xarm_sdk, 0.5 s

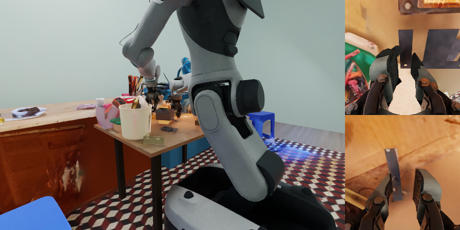R 374 -184 22, 18 -10 -98, -47 -88 1, 30. L 358 52 118, 4 -6 -100, -90 -43 -1, 13. Camera -515 811 352, 66 -71 -23, -74 -68 0
right.set_servo_cartesian([374.0, -183.6, 22.2, 179.6, -12.2, -27.8])
right.set_gripper_position(211)
left.set_servo_cartesian([358.0, 52.1, 118.4, -179.1, -4.1, -64.3])
left.set_gripper_position(89)

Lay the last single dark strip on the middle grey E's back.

right.set_servo_cartesian([375.6, -176.1, 16.6, 179.6, -12.1, -27.8])
right.set_gripper_position(218)
left.set_servo_cartesian([358.1, 52.1, 118.4, -179.1, -4.0, -64.3])
left.set_gripper_position(0)
